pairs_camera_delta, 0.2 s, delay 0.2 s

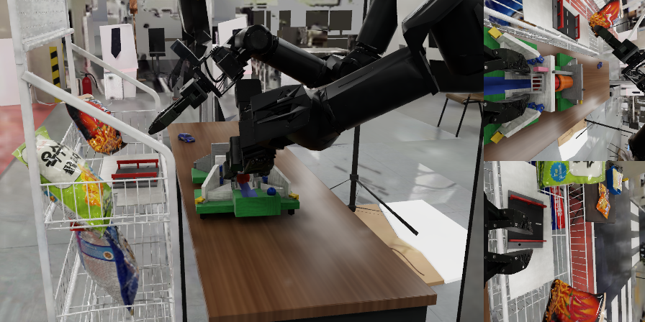R -228 -82 1330, -76 65 10, -12 -29 95, 30. L 5 30 1100, -9 30 95, 99 -3 11, 39. Camera 438, 0 -96 -29

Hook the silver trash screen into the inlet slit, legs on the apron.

R: rotation rx=-0.1 ry=+0.0 rz=+0.0 grip=-1 | L: grip=+17
